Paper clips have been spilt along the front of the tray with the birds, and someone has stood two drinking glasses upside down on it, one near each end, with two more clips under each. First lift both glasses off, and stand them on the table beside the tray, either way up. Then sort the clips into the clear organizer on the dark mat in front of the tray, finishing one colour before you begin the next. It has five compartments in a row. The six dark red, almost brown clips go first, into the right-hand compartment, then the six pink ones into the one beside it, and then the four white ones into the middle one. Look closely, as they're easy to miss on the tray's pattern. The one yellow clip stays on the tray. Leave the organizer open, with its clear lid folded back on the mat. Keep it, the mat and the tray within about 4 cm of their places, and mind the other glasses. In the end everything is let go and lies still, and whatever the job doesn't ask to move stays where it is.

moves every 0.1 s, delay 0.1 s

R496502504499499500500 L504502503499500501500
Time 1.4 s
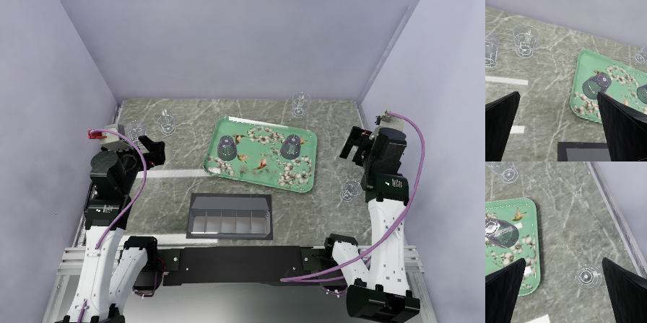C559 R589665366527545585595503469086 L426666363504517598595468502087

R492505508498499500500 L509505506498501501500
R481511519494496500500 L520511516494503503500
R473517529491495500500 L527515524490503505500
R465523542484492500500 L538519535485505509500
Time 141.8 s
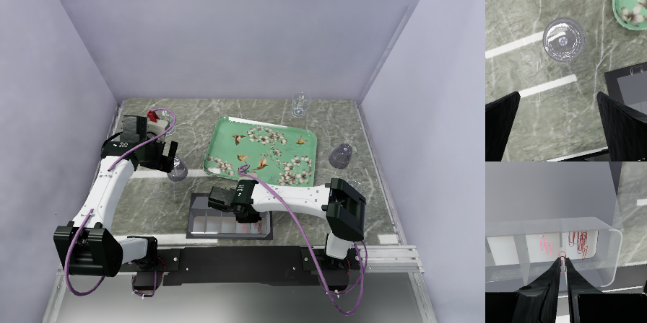C559 R504718327513592538599487499006 L425698365512583555596504473087

R478522501502501511500
R478525501501501509500
R479525501500501508500
R479524501500501508500
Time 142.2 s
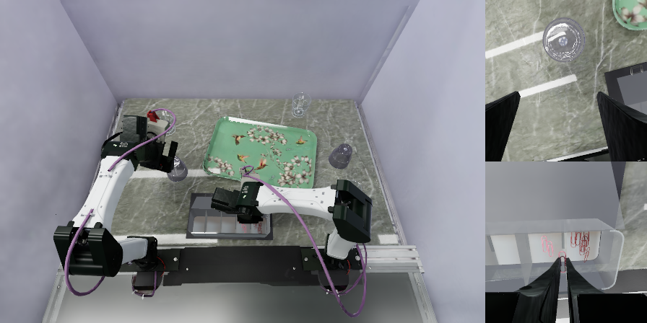C559 R504718327509591540600491499006 L425698365512583555596504473087

R478523501500501508500
R478522501499501507500
R478522501499501507500
R478522501499501507500
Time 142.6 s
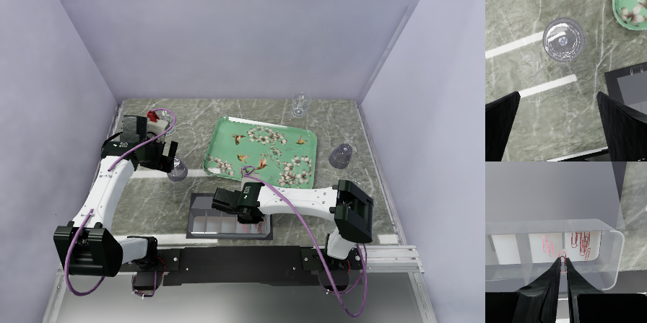C559 R504718327508591540600492499006 L425698365512583555596504473087

R478522501499501507500
R478522501499501507500
R478522501499501507514
R478521501499501507514
R479516501499501507512
R484510500499501505500
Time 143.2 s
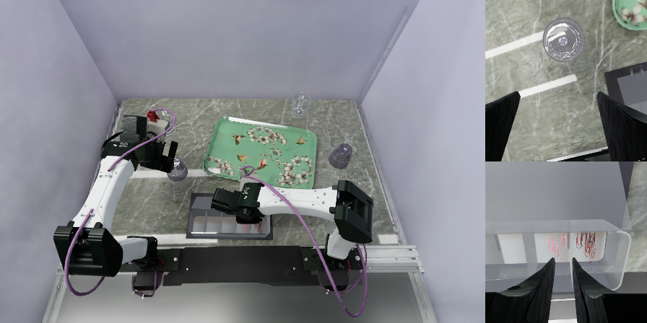C559 R502718327505591541600494500019 L425698365512583555596504473087

R485496500499501504500
R485484501498501504500
R488478508498499504500
R489471514499497506500
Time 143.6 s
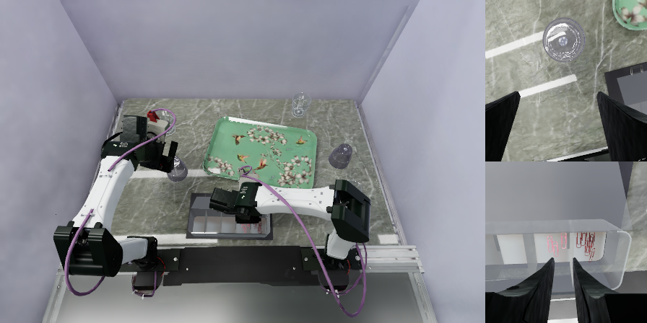C559 R501717327508591540600492500020 L425698365512583555596504473087

R493472525499491507500
R496477534499485507500
R498486546499474508500
R497491556500464510500
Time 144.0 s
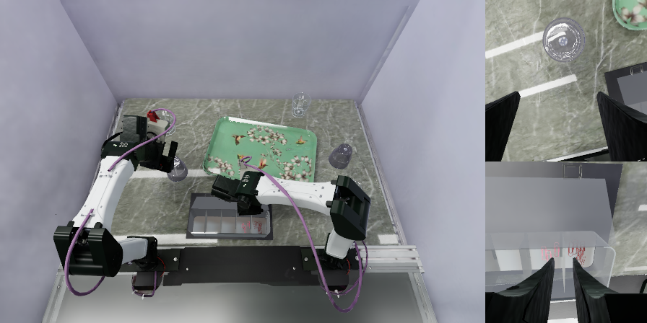C559 R504716334509592538599488504020 L425698365512583555596504473087

R496497561501455511500
R492499564502450512500
R487497562503449513500
R484496561504449513500
